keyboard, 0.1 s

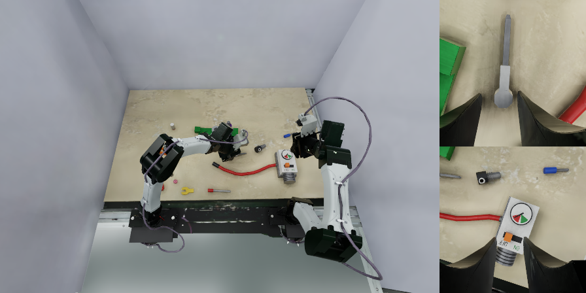R 308 751 407, -26 69 67, 93 1 36, 30. L 47 948 468, 58 80 17, 29 0 -96, 42. Camera 966, -1 88 48, 100 1 0

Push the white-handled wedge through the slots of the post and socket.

R> x1 L> x1
